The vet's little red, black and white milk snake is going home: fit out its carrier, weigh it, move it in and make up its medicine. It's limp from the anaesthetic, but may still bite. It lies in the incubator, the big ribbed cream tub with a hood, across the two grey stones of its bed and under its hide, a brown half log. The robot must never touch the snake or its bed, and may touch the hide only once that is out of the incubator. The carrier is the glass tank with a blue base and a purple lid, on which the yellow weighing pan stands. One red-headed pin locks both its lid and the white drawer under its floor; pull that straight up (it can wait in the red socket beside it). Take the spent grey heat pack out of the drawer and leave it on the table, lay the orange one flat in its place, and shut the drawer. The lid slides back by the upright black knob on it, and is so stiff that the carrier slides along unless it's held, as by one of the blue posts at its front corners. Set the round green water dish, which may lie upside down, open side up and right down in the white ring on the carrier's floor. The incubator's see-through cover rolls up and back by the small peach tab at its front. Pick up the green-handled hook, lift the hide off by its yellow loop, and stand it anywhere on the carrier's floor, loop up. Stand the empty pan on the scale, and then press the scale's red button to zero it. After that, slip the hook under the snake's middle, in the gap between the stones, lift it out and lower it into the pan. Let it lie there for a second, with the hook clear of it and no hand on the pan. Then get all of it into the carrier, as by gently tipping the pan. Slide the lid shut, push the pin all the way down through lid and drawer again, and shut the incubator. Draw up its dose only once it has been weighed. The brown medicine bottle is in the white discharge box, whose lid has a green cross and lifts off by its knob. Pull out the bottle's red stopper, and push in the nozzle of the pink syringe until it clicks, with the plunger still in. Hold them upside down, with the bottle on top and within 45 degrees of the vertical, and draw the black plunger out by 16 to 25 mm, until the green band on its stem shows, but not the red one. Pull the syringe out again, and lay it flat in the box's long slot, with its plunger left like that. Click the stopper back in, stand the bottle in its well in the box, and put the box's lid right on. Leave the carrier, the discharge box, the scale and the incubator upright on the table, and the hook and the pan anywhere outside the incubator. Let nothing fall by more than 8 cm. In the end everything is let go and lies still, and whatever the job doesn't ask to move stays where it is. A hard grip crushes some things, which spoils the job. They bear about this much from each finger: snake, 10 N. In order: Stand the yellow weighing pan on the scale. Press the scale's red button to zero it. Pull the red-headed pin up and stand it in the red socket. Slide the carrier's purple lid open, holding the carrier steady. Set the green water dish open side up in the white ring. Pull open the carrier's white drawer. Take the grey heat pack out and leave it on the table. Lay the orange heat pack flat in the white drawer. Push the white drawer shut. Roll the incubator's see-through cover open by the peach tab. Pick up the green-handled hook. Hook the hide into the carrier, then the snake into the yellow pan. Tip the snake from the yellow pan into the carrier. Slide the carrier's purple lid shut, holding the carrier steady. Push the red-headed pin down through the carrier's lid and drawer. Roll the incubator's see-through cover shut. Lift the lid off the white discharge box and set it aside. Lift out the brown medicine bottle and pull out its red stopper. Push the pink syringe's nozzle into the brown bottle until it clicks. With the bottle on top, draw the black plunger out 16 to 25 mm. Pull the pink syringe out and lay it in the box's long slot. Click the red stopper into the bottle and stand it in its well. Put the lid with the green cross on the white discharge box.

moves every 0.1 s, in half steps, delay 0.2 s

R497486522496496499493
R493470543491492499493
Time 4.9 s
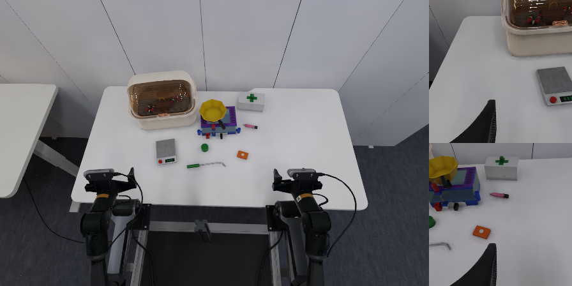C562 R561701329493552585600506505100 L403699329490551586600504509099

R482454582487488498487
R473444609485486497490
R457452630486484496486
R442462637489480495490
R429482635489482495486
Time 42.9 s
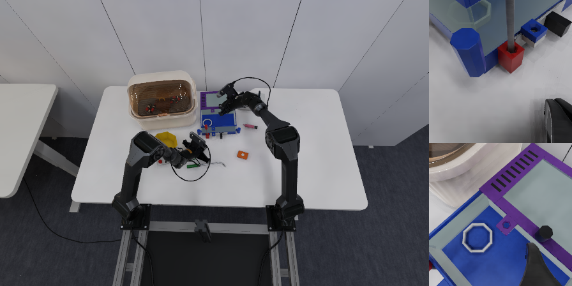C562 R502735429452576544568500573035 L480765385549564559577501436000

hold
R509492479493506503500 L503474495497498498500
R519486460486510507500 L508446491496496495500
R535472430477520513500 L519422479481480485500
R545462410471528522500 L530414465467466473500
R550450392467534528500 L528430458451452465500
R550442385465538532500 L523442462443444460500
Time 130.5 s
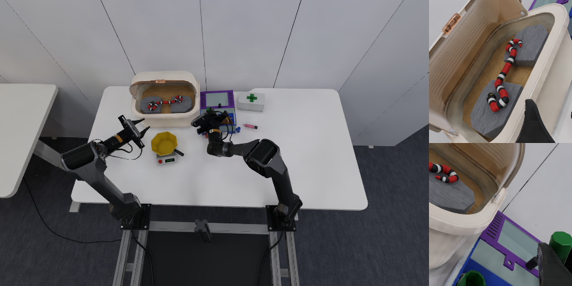C562 R487720413486521597580444523015 L414724396557532576550560438035

R465506491
R458506491
R458510491
R462514492
R464514493
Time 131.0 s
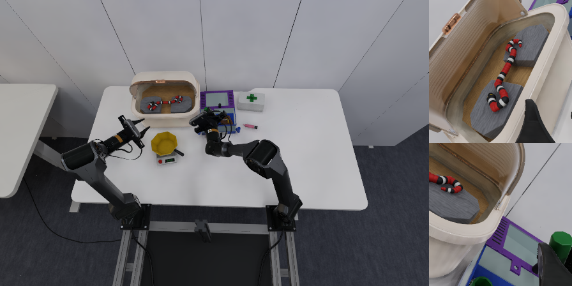C562 R483719411485521597581447524015 L414724396557532576550560438035

R464512493
R466510494
R466508494
R473508497
R479506498
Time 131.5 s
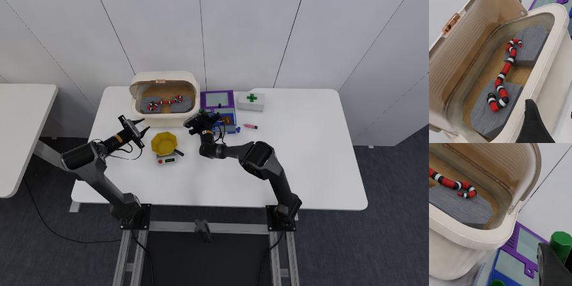C562 R477720409484521596581447525015 L414724396557532576550560438035

R486492500
R487478498
R487466498
R485454497
R484448499
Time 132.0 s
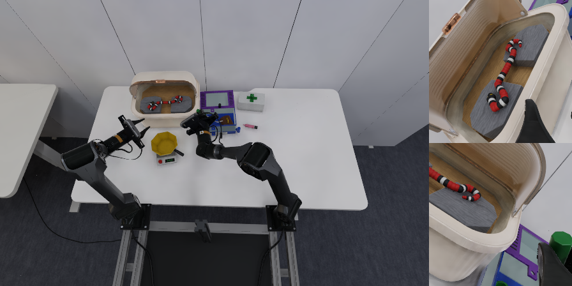C562 R475718408486522597581446524015 L414724396557532576550560438035

R484448499
R484444499500494500490
R485438497500494500490
R487446498500494500490
R487456498
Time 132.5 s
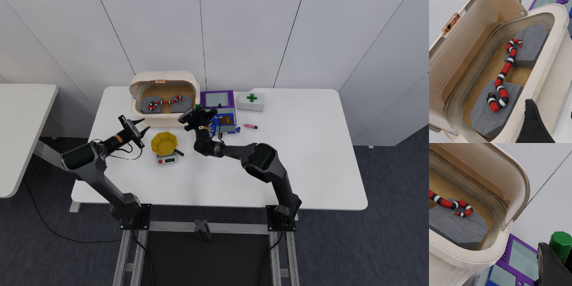C562 R474707408486521597581446524015 L414724396557532576550560438035

R486476500500494500490
R486490500500494500490
R486496500500494500490
R486496500
R486496500
